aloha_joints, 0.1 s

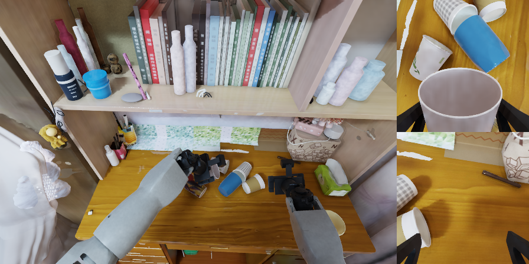R joints 6 -9 -1 97 -1 -39 -1, 593 -299 134, 78 -10 -61, -1 -99 15, 89. L joints 24 22 -41 -84 -22 30 53, 610 4 149, 29 -49 -82, -96 -17 -24, 70. Torso joints -170. Base. Camera 155 60 872, 69 -1 -72, 0 -100 0
[0.415, 0.391, -0.710, -1.474, -0.385, 0.519, 0.930, 0.78, 0.110, -0.151, -0.011, 1.691, -0.011, -0.683, -0.019, 0.99, -0.170, 0.000, 0.000, 0.000]

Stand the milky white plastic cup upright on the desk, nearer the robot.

[0.341, 0.393, -0.654, -1.531, -0.341, 0.509, 0.868, 0.76, 0.110, -0.151, -0.011, 1.691, -0.011, -0.683, -0.019, 0.99, -0.170, 0.000, 0.000, 0.000]
